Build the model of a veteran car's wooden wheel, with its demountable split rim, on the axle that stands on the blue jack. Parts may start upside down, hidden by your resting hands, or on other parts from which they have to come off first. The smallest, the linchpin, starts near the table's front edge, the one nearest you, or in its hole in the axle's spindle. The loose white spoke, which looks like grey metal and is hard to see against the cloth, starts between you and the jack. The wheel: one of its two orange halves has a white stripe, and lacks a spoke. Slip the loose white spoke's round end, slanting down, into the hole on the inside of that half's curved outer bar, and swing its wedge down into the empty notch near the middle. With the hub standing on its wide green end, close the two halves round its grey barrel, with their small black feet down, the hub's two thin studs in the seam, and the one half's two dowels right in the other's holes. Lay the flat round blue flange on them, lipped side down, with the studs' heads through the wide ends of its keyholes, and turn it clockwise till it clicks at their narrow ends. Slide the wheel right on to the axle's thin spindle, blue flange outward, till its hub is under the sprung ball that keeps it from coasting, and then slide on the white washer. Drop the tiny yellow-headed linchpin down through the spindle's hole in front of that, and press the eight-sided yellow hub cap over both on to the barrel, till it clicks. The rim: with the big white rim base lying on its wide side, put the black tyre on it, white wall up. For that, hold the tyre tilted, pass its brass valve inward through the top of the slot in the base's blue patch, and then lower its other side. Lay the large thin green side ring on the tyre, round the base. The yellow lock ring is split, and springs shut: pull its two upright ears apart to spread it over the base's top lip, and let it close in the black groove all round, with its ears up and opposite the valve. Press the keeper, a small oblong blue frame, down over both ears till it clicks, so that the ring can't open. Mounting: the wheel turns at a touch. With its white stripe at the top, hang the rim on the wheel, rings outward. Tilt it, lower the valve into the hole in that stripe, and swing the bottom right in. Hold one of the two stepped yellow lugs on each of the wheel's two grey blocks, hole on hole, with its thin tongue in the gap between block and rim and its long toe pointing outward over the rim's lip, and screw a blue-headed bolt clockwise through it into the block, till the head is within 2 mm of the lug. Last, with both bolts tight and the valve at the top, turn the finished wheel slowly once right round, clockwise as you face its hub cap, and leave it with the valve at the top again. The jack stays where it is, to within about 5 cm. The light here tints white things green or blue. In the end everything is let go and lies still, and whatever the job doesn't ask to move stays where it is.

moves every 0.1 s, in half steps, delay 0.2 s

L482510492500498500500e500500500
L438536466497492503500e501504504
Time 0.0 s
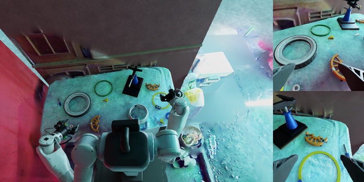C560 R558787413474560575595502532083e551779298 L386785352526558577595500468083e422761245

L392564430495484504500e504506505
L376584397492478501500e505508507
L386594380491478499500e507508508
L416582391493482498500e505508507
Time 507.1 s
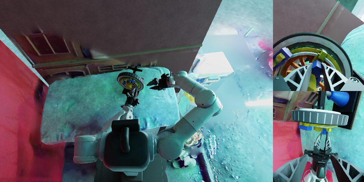C560 R522762412418556514555583494045e590683341 L498787425531502595551584481017e426777306

L498516501511500530490
L498516501511500530490
L496516501509498531490
L496516501509498531490
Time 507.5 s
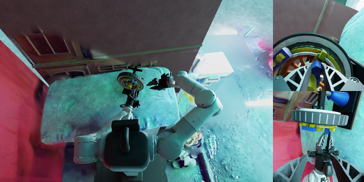C560 R522762412418556514555583494045e590683341 L498790425531502595532594488017e424776309

L496516501509500531490
L494516502509500531490
L493516503511500530490
L493514503512500532490
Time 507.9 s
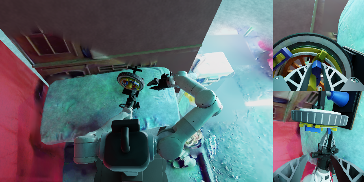C560 R522762412418556514555583494045e590683341 L497794425530502595507600496017e422774312

L493514503510500533490
L491514505509500531490
L491512505509500531490
L489512504509500531490
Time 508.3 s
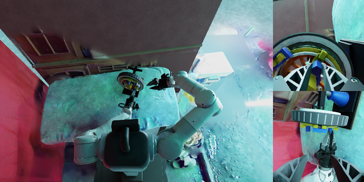C560 R522762412418556514555583494045e590683341 L496797425529502596487599502017e420773315

L489510504511500530490
L489510504511500530490
L489510504511500530490
L487508505511500530490
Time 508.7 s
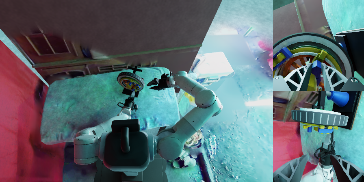C560 R522762412418556514555583494045e590683341 L494800426529501596463592510017e418770319

L487508505509500531490
L487506505509500531490
L487506505511500530490
L485506506511500530490
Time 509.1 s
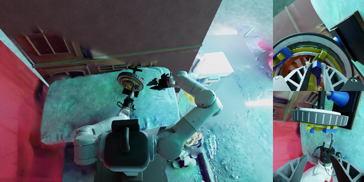C560 R522762412418556514555583494045e590683341 L491802427529501596443581516017e416768322

L485504506509500531490e494498500
L485502506509500531490e494500496
L485502506511500528490
L485502506511500530490
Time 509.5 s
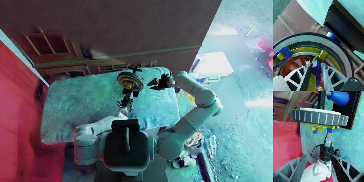C560 R522762412418556514555583494045e590683341 L488803428529501596427564522017e415766324

L485500506511500530490
L485498506511502530490
L485498506509502531490
L485496506509500531490e491496499
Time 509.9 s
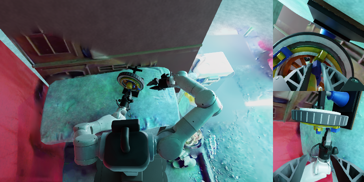C560 R522762412418556514555583494045e590683341 L485804429528500596416548525017e413765326

L487496505511500530490e493498498
L487496505511500528490
L487494505509502529490
L487494505509502531490
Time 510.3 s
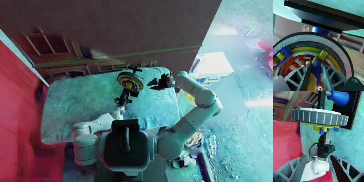C560 R522762412418556514555583494045e590683341 L481803430528499596407523528017e411763327

L489492504511500530490
L489492504511500530490
L489490504509502529490
L491490504509502529490
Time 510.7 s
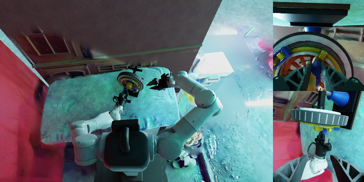C560 R522762412418556514555583494045e590683341 L478802431529499596404499529017e408760328

L491490504511500530490
L491488504511500530490
L491488504509502531490
L493486503509502531490
